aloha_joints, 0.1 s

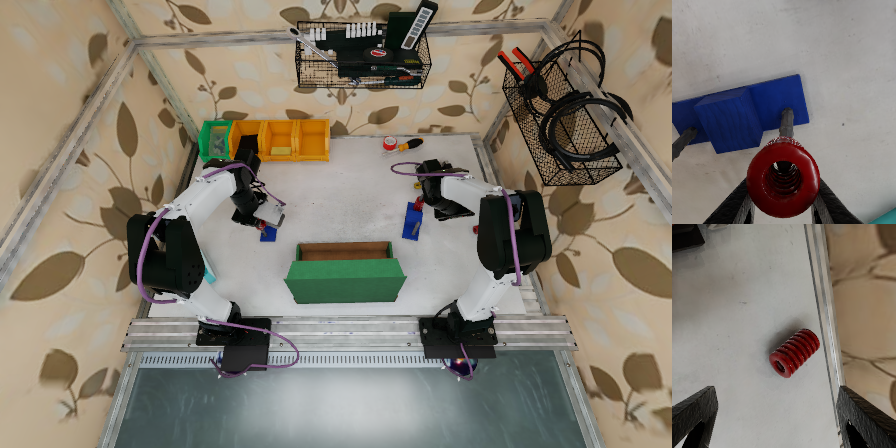R joints 9 104 66 -50 45 17, 336 -370 91, 14 -69 -71, -21 -72 66, 60. L joints -9 96 73 -64 0 97, 304 257 115, 5 0 -100, -96 27 -5, 28. Camera -114 -4 840, 49 3 -87, 0 -100 -4
[-0.165, 1.675, 1.266, -1.113, 0.007, 1.690, 0.31, 0.163, 1.821, 1.154, -0.870, 0.788, 0.302, 0.65]

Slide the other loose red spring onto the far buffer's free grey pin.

[-0.161, 1.725, 1.201, -1.017, 0.006, 1.694, 0.00, 0.101, 1.748, 1.055, -0.752, 0.778, 0.779, 0.65]
